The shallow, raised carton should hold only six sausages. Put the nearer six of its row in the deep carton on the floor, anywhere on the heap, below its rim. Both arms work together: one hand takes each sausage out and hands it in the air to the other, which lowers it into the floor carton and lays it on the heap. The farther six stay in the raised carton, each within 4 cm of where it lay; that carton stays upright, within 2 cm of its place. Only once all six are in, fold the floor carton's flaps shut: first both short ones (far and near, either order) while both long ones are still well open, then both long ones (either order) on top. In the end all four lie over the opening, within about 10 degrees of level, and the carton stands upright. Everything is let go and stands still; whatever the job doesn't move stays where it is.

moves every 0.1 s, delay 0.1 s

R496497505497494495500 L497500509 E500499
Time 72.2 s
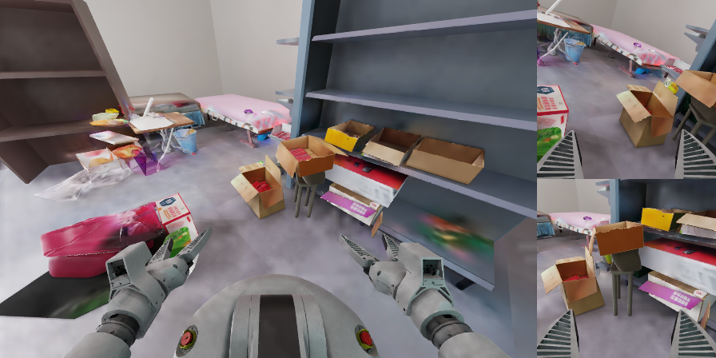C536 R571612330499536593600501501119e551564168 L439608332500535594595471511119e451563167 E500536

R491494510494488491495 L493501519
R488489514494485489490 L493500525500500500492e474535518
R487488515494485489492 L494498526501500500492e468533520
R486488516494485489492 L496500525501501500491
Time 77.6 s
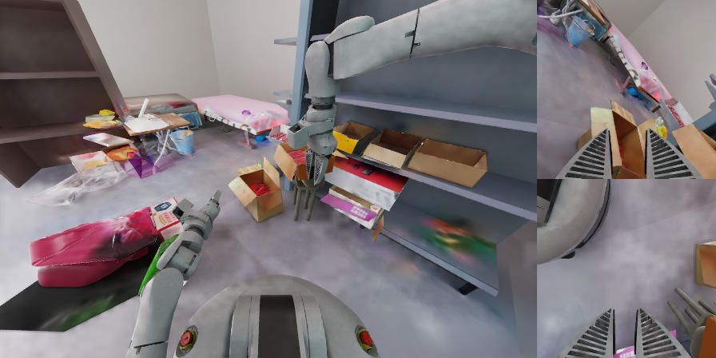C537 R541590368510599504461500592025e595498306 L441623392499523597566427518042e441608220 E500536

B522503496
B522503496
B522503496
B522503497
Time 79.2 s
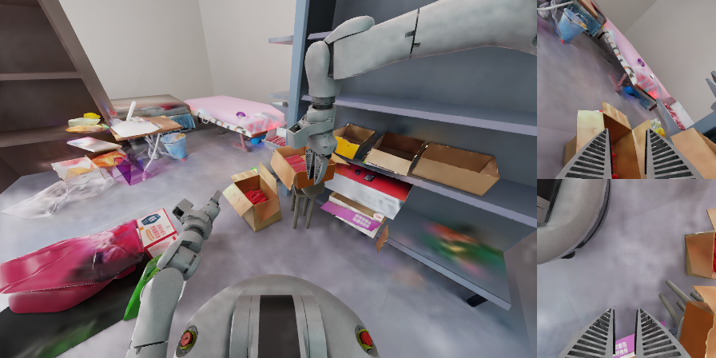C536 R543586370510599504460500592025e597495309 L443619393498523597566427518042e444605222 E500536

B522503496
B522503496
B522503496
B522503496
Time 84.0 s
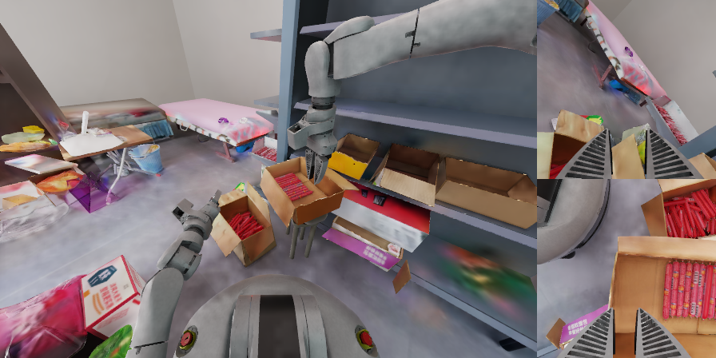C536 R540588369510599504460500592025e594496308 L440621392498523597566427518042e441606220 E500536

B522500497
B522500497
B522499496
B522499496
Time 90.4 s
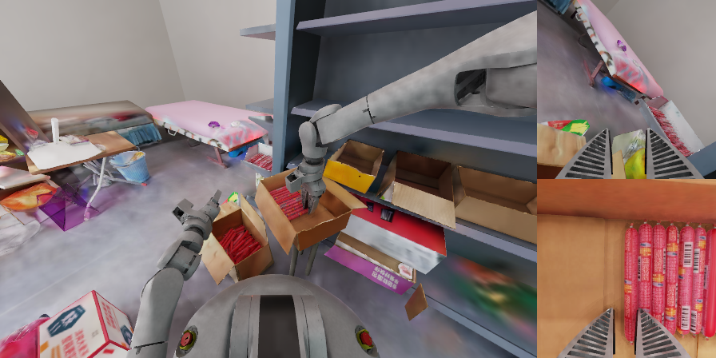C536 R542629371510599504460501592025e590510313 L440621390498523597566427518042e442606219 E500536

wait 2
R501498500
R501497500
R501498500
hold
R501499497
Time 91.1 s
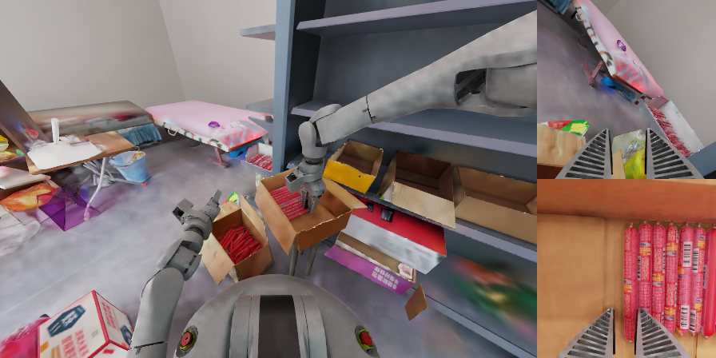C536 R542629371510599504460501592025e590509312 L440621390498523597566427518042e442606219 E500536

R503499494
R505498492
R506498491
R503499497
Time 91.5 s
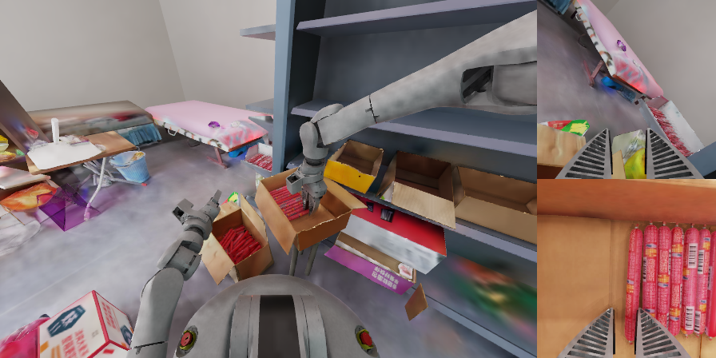C536 R543629368510599504460500592025e591509312 L440621390498523597566427518042e442606219 E500536

R500499503
R501505504
R501510501
R501508500
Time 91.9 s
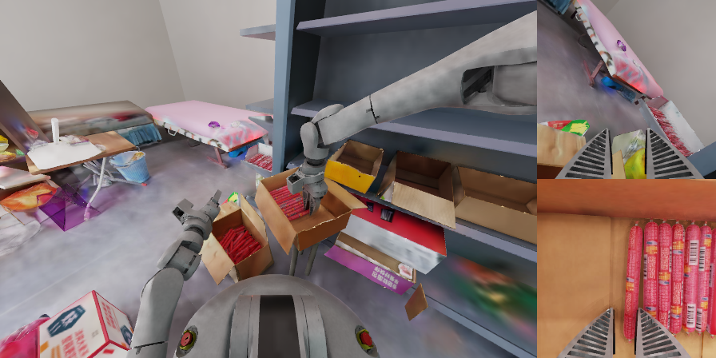C536 R543630369510599504461501592025e592509312 L440621390498523597566427518042e442606219 E500536

R502504500
hold
hold
R501500501500499500484
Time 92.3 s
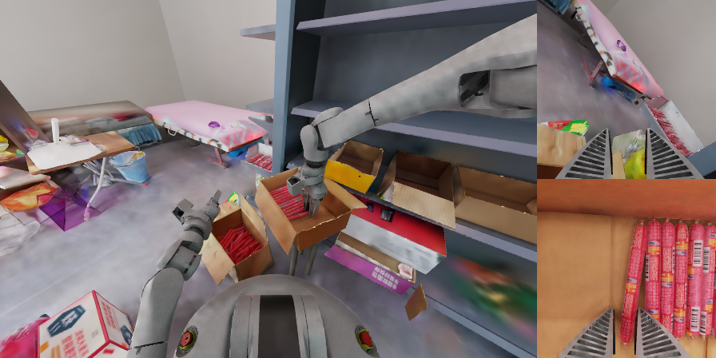C536 R543631369510599504461501592025e592510312 L440621390498523597566427518042e442606219 E500536

R501500501500499500484
R501500500500500500492
R501500500500500500495
R501500500500500500495
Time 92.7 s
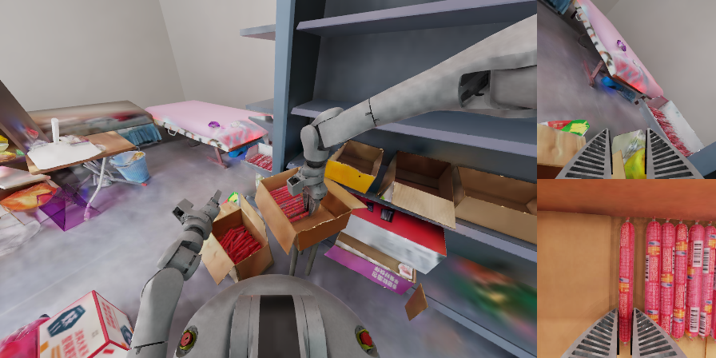C536 R543631369510599504460501592015e592510312 L440621390498523597566427518042e442606219 E500536

R501500500500500500495
R501500500500500500504
R501500501
R503489501
R506478502
R504462504501504505500
R503452503501509509500
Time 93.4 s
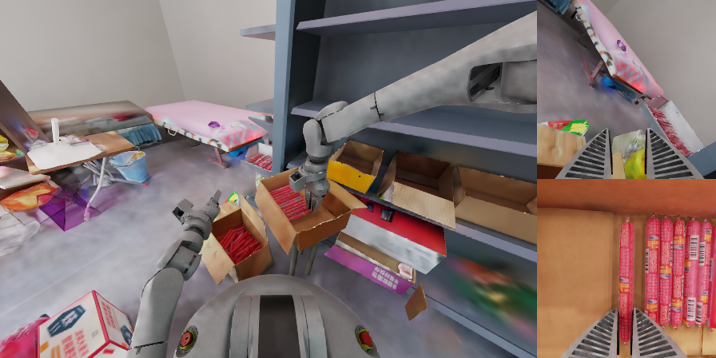C536 R546624369509600504462500592015e595506309 L440621390498523597566427518042e442606219 E500536

R499446502501511511500
R498445503501511511500
R498448503501511510500
R498450503501511510500
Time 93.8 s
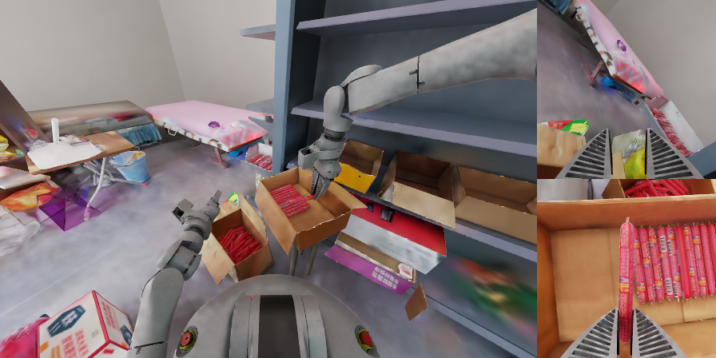C536 R546604370495600503477495597015e603500303 L440621390498523597566427518042e442606219 E500536

R498469501500506506500
R499487501500502502500
R498496501
R497497501
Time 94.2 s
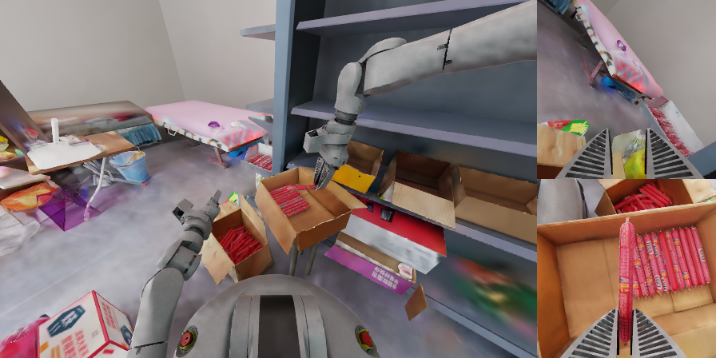C536 R546597370491600504482495598015e606498299 L440621390498523597566427518042e442606219 E500536

R497497500
R497498500
R498498500
hold
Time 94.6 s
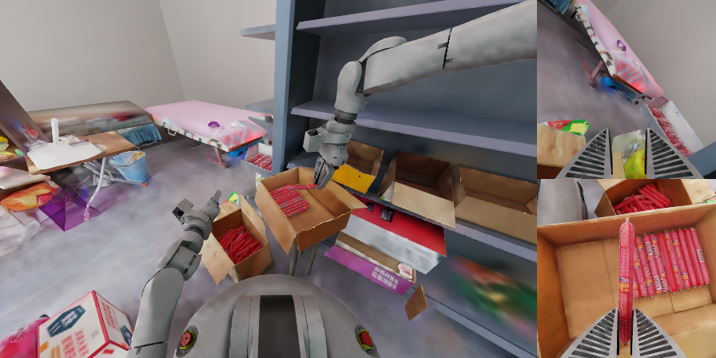C536 R545597370490599504482494598015e605498300 L440621390498523597566427518042e442606219 E500536

hold
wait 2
R485500504500503503500 L501497500
R471500507501507506500 L501495501
R468503509501507506500 L502494501
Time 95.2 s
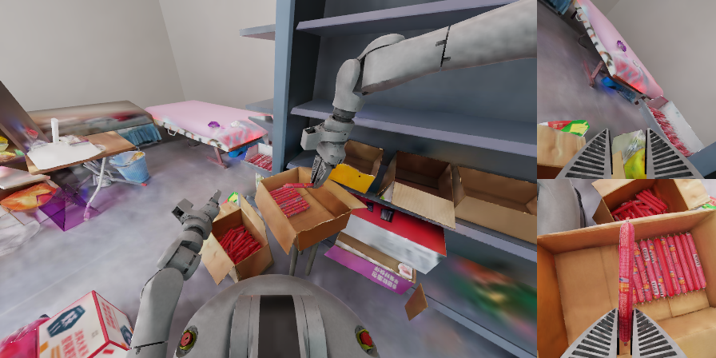C536 R539596371486599505487493599015e604499301 L440620390498523597566428519042e442606219 E500536

R468504508500507506500 L503493501
R466504509499507506500 L503493501
R468505508499507505500 L503493501
R468505508500507506500 L502493501e493500503
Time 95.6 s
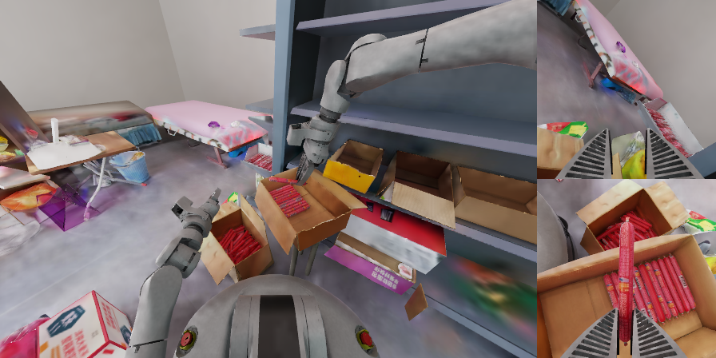C536 R527595374479597506496492600015e599501305 L440618390498523597566428519042e442607219 E500536

R466504508500508506500 L502493502e493500503
R468505508500507506500e488518513 L501492502
R467506509500507506500e487520513 L501491502
R469510508499508506500 L502492501
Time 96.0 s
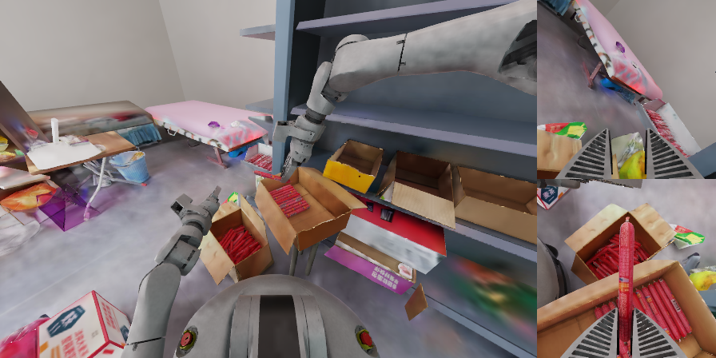C536 R510595379469595510508492599015e593506310 L440615391498523597566427519042e440607220 E500536

R469509507499507505500 L503493501
R468511508500506505500 L502493501
R467514510500506505500 L502493501
R469515509499506505500 L502494501
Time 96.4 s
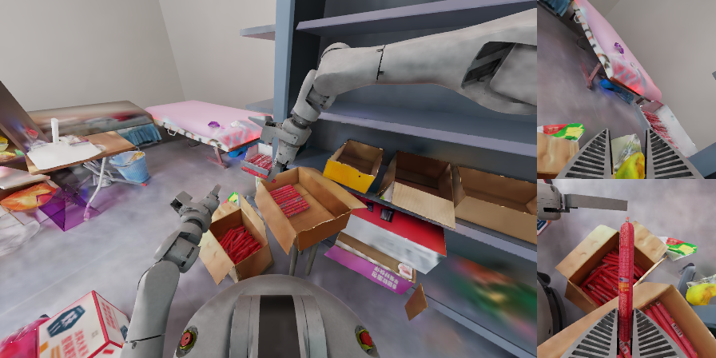C536 R497598382462592514518493598015e587512314 L441613391498523597566427518042e440607221 E500536

R470518509499506505500e483527510 L502494501
R471521510500506505500e483530509 L502493501
R474525508499506504500 L502493501
R473525508499505504500 L502493501
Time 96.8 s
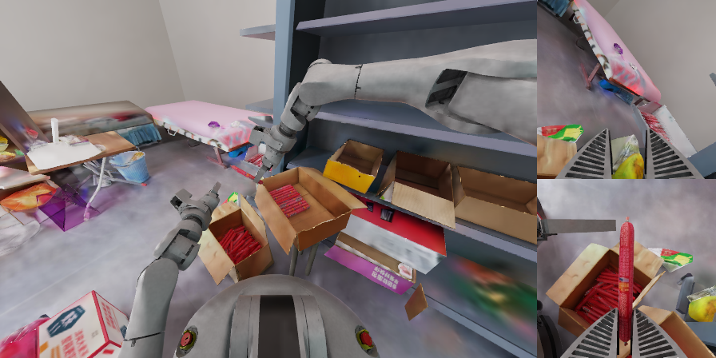C536 R485603387457589517527495596015e580521318 L441610392498523597566428518042e440607222 E500536

R471524509500505504500 L501493501
R471523509500504504500 L501493501499500499500
R470523509500504504500 L501493501
R469523510500505505500 L502492502e496500504
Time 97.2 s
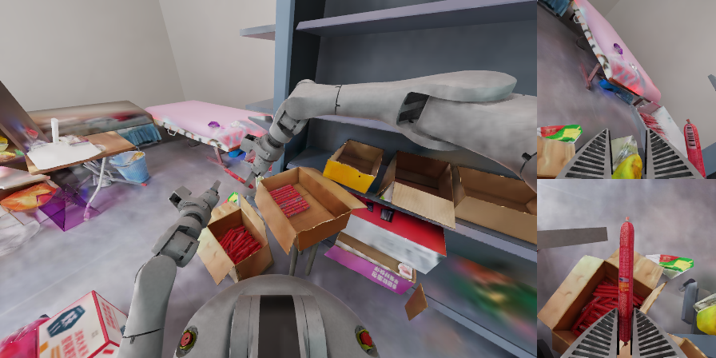C536 R474611391454586520534496594015e573530319 L441608392498524597566427519042e440607223 E500536

R469522508500505505500e477529500 L502493501e495500503
R470523509500504505500e476529499 L501496506
R472527509499505504500 L500499512
R471524510500505504500 L500502514
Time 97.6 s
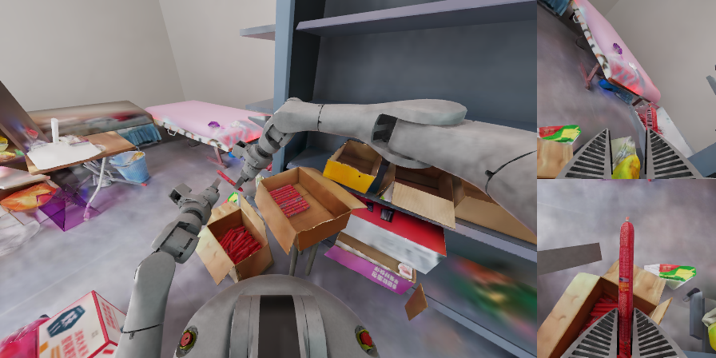C536 R463619396450583524541499591015e565538319 L442607394498524597566427519042e439608226 E500536

R481514504500502503500 L500503522
R492506499 L499505531
R499501501 L499502527501500500488
L499500519501500500488
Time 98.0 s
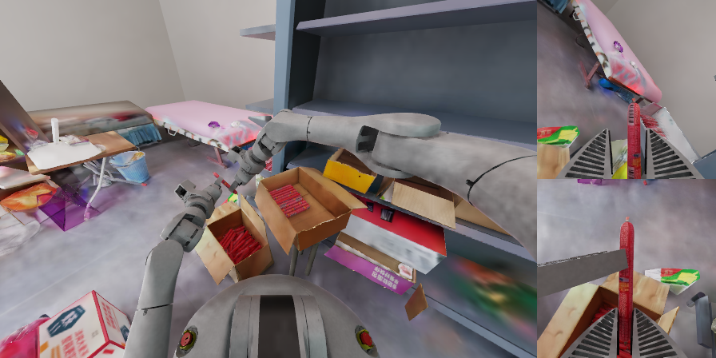C536 R458622397448582524543500590015e560542319 L442610403498525597565427519036e439608233 E500536

L500499511501499500474
L500499507501499501481
L498500503500500500491
L498501501500500500494
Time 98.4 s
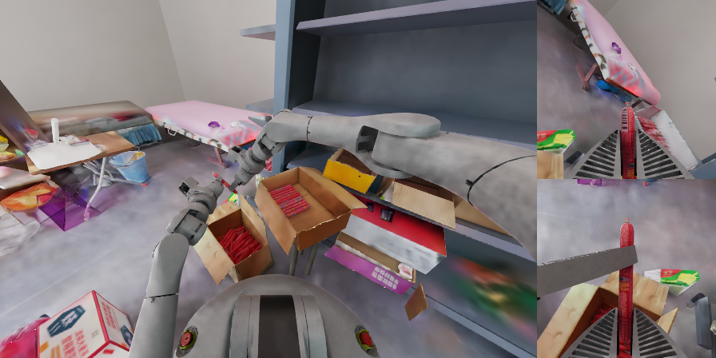C536 R458622397448582525543500590015e560542319 L442609406498523597565427519016e439609237 E500536

R501501498500500500516 L498501501500500500495
R502500498500500499516 L499502500500500501495
R509488494500500499511 L500512492498500501504
R517475491 L503522483497500500500
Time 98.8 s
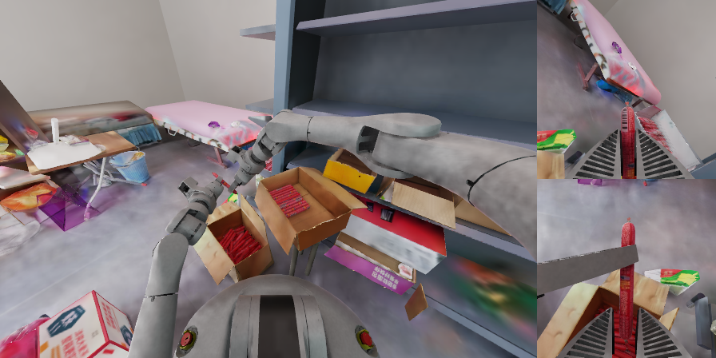C536 R458621396448582524542500591029e562541319 L442611406498524597566427520016e439608236 E500536

R521469493 L504527479496500500500
R527474493500499498500 L507531484493501499500
R530477490500497496500e523487500 L510534490490502499500
R530478489500496496500e522487499 L512535493488502499500
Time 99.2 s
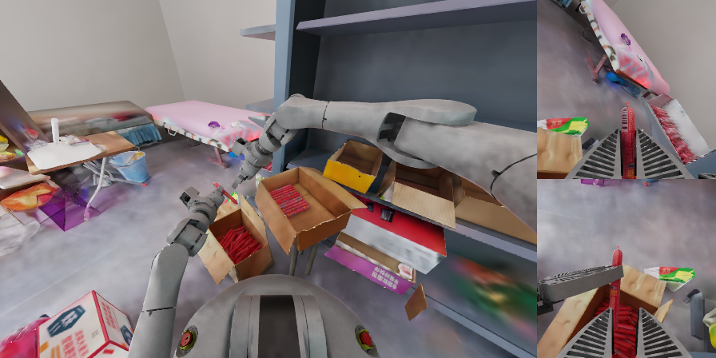C536 R467610391449583523540499592029e571535319 L444623399499534594566429526016e440608232 E500536

R533486489500494494500 L512534495488502499500
R537491489500492492500 L513534496488502499500
R537493490501492491500 L512533496489502499500
R536492491501492492500 L513533497489502499500
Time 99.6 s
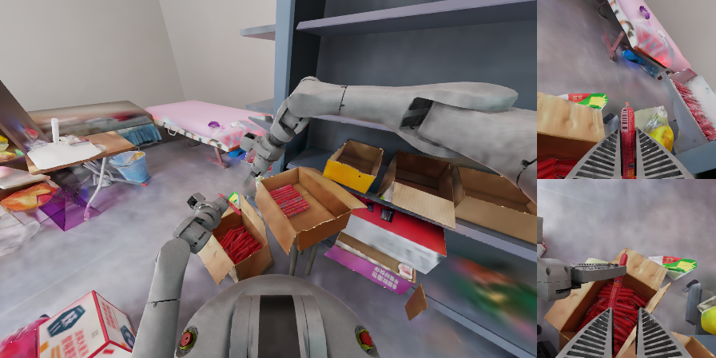C536 R478607386454587518531497595029e577530319 L447636397501547588566433535016e440609236 E500536

R537493489501491491500 L513535496488502499500
R534493491501491492500 L513533496488502499500
R533492490501491492500 L513532497489502499500
R535492490501491492500 L514533497489503499500
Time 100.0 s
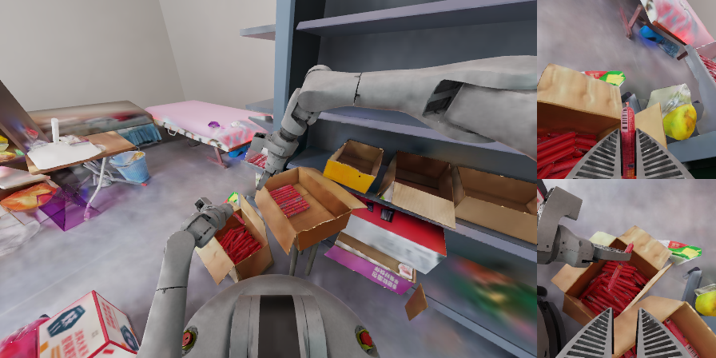C536 R494605381464593512517494598029e584521317 L451652395503562578566440545016e442609243 E500536

R532492490501491492500 L513533497489502499500
R532492490501491492500 L513532499490502499500
R534493489500491492500e514488493 L514533500491502499500
R533493490500492492500e514490492 L513532500491502499500
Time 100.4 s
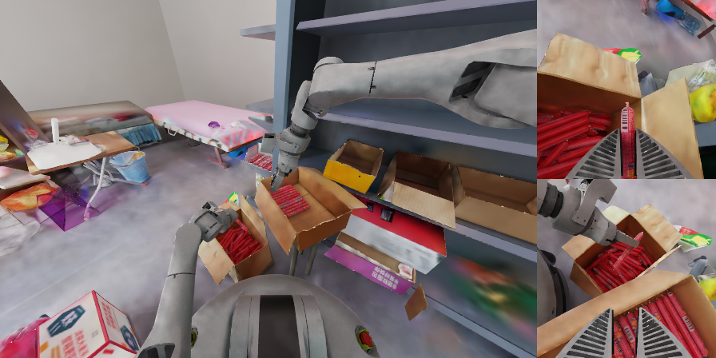C536 R508603376474596508503493600029e590515314 L456666394505573568567447552016e443608250 E500536

R532497490500492492500 L512533501492502499500
R532498490501490492500 L513534503492502500500
R530497491501491492500 L511532503493501500500
R527503495500491492496 L511530506494501499500
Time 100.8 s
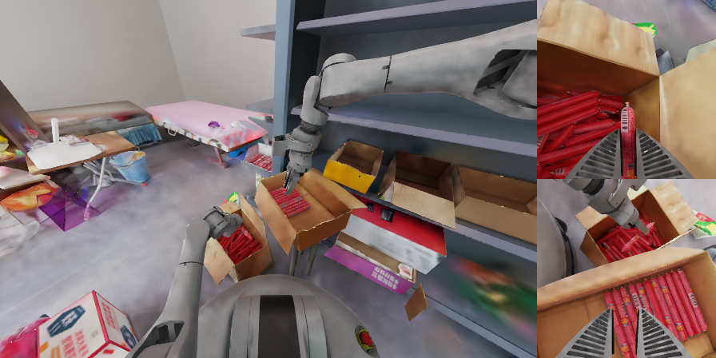C536 R520603371485599505490493599029e594511311 L460681394507580559568453556016e444607258 E500536

R526511498500490492500 L512532507494501499500
R524514499500491493500 L511530507495501500500
R521520502500491492500 L509530508496501500500
R519526505500491492500 L509532508496500500500
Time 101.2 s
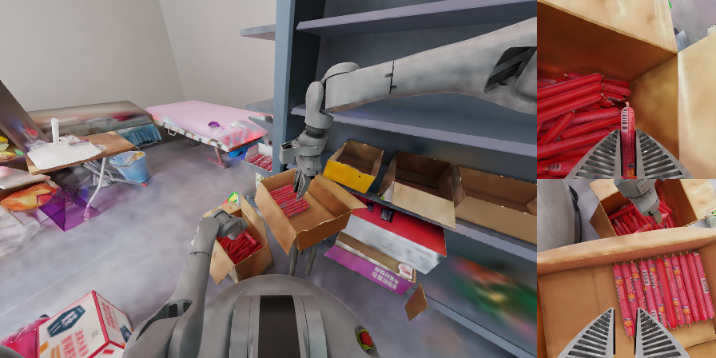C536 R531609371495600504477495597025e595510311 L464694396508585553569457559015e444604267 E500536

R515527505500491492500 L508529508496500500500
R509518502500494495500 L506516506
R507515502500496496500 L504512506498501500500
R509516504500496496500e493498503 L504514505498500500500
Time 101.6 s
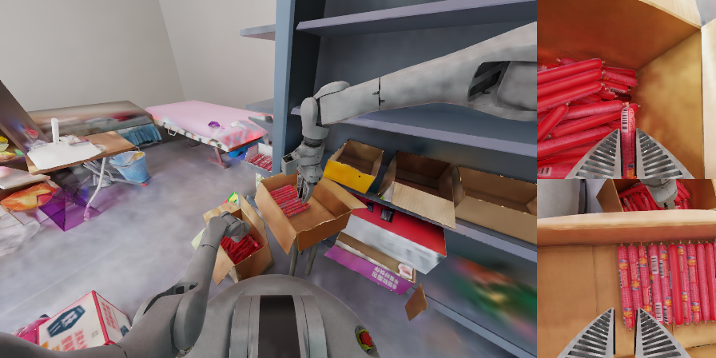C536 R535617373503600504468497595025e593512312 L467704397509587548569460560015e444600275 E500536

R508516503499496497500e493497503 L504513505498500500500
R504510505500496498500 L504510505
R503508504501497498500 L503508505499501500500
R504508503501498498500 L501506504
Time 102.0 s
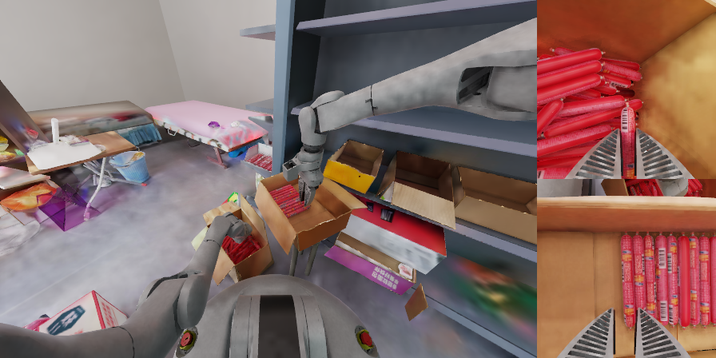C536 R538622374507600504464499593025e591512313 L469709398509588546569461561015e444597281 E500536

R504507502500498498500 L501504504
R503507502 L501504503499500500500
R503506501500498498500 L501504502
R504506501e495494501 L501503504
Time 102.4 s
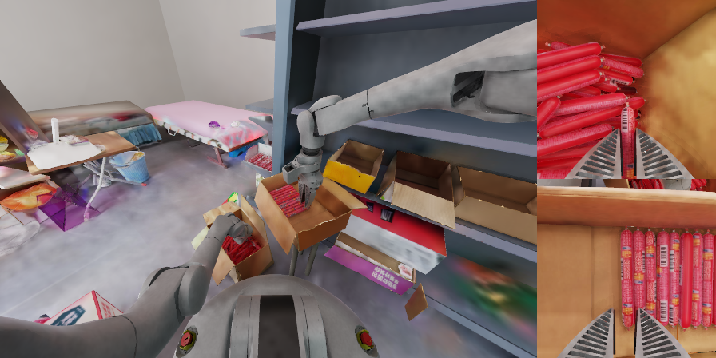C536 R539624375509600504462500592025e590512313 L469711398509589544569462562015e443595284 E500536

R503506501e494494501 L500504503
R500501504501499499500 L500502502
R500500502 L500500502
Le498496505
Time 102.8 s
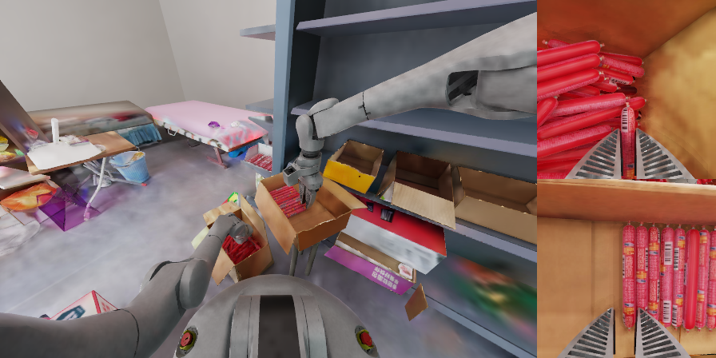C536 R540626375510599504461500592025e588511314 L469713399509589544569462562015e443593286 E500536

Le498496505
L495500501
L498500501
hold
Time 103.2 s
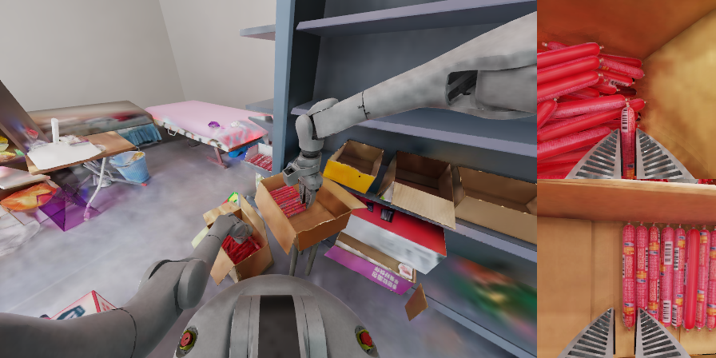C536 R540626375510599504461500592025e588511314 L469713399509589545569462562015e442593287 E500536

hold
hold
hold
hold
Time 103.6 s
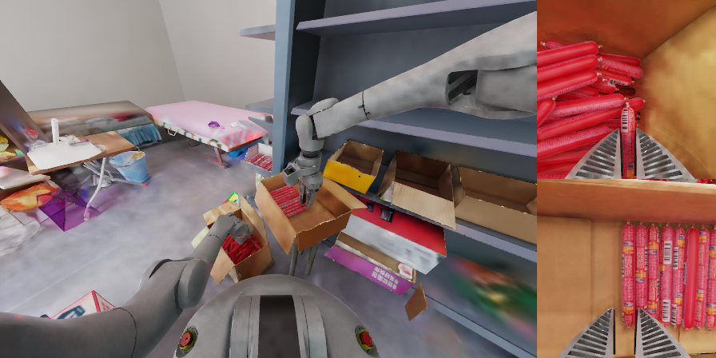C536 R540626375510599504461500592025e588511314 L470712399509589545569462561015e442593287 E500536

hold
R499502499
R499504498
R498505497
R498506497499500500500
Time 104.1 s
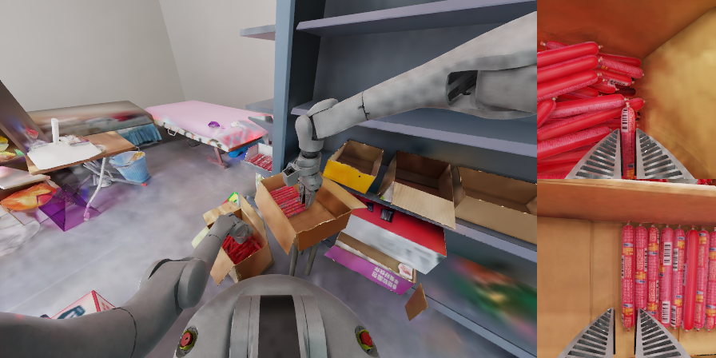C536 R539626375510599505461500592025e588511314 L469712399509589545569462561015e442593287 E500536

R498506497
R498506497
R498504498
R499504498
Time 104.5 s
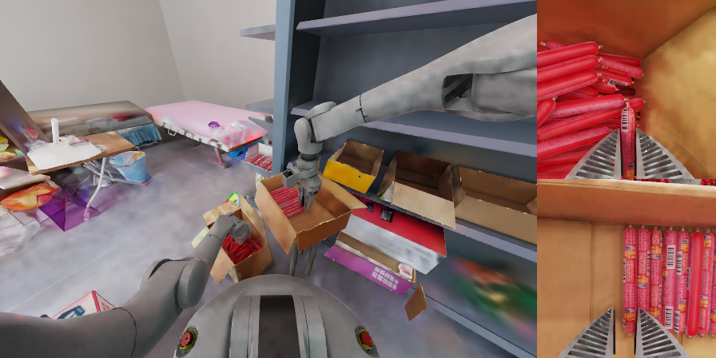C536 R539628374510599504460500592025e588512314 L469712399509589545569462561015e442593287 E500536

R500505498
R500505498e498497500
R501505499e497497500
R500500500
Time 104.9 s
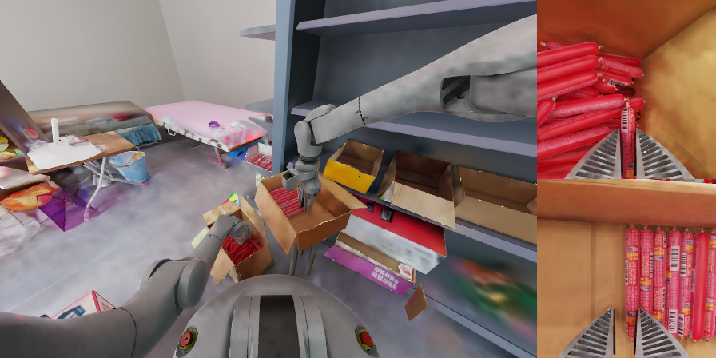C536 R539630374510599504461500592025e587512314 L469712399509589545569462561015e442593287 E500536

R500500500
hold
hold
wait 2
R501500498 L500499499499500500515
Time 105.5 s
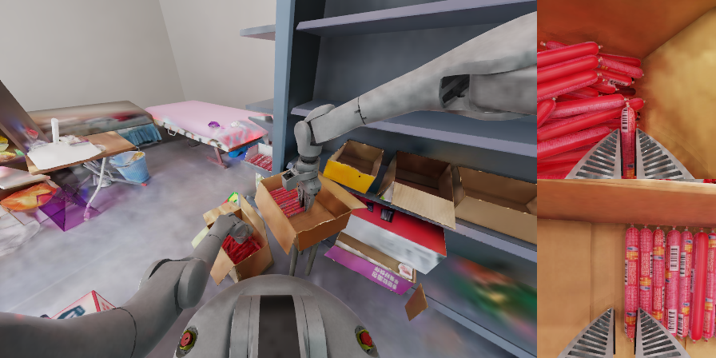C536 R539630374510599504461500592025e587511314 L469712399509589545569462561015e442593287 E500536

R502501496 L499498498499500500515
R503501493 L497484495502500500511
R505500491 L495471491505500500500
R505499493 L497480488504500501500
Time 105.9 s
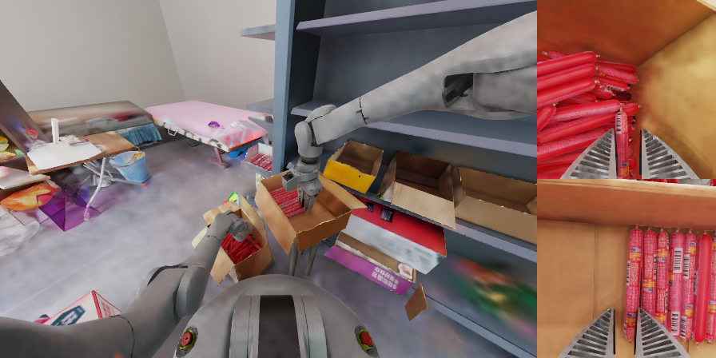C536 R539630372510599504460500592025e588511314 L468705400509587548569460560028e442597281 E500536

R502499500 L497481486504500501500
R500499506 L497473487505500500500
R499500505 L498479488503500499500
R500505502 L497480488503500500500
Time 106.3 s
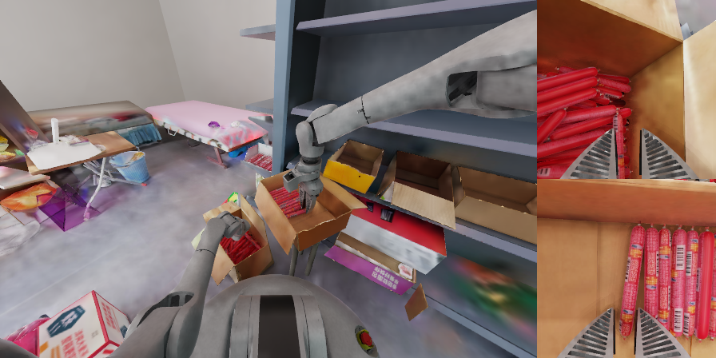C536 R540629372510599504461500592025e588511314 L466695397508584554568456558028e442604267 E500536

R501509500 L496472489505500500500
R501508501 L498478490504500500500
R502505502 L496479489504499500500
R502502502 L495472490506499500500
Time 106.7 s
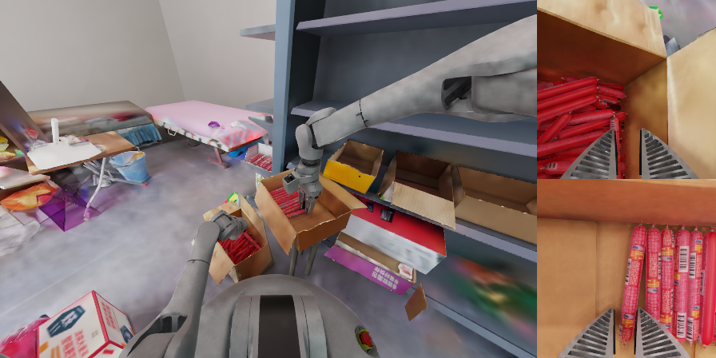C536 R540632372510599503461501592025e588512314 L464684394507580560568452556028e442606258 E500536

R501501502 L496478491505500500500
R501501502 L494479491505500500500
R501501502 L491472492507499501500
R502500502 L493478493505500501500
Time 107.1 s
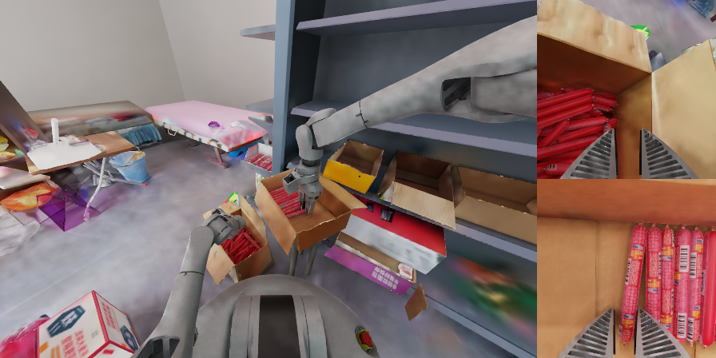C536 R540632372510599503461501592025e588512314 L462674392506575566567448553028e442608251 E500536

R501500502501500500484 L492477495506499501500
R501500502501500500484 L490470496509499500500e502502476
R502500500500500500492 L490477496507499500500
R502500501500500499494 L490479495507499501506
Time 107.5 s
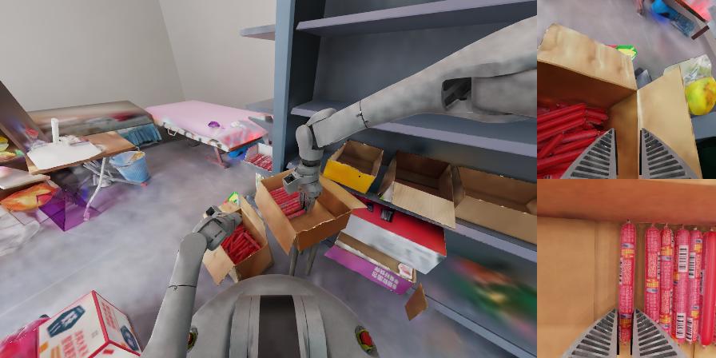C536 R540632373510599504461500592015e588512314 L458662391505567574567442547028e441609241 E500536

R502500501500500499494 L489471498510499501506
R501500500500500500495 L489477498508499501500
R504489501500500500504 L487476498509499501500
R506478502 L484467499512498501500
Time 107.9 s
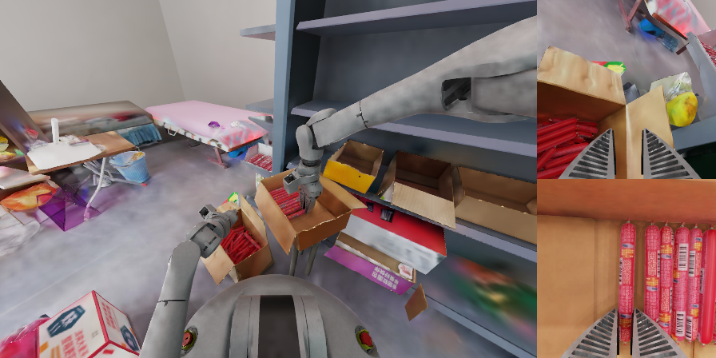C536 R541631373510599504461501592015e589511313 L455651391504557582567437540033e440608234 E500536

R503462503500504504500 L480463498513497501505
R502452503500509509500 L481463498513497501505
R499446503501511511500 L481463499513498502506
R498446502501511511500 L481462499514498502500
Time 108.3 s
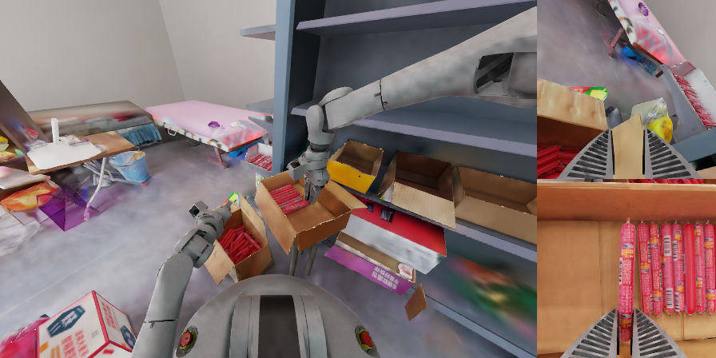C536 R543618373504600503468499595015e594506310 L450637392502542591566431531037e439608227 E500536

R497448502501511510500 L480462499514498501500
R498450502501511510500 L481463498513498501500
R499469501501506506500 L488478498507498501500
R499487501 L494493498
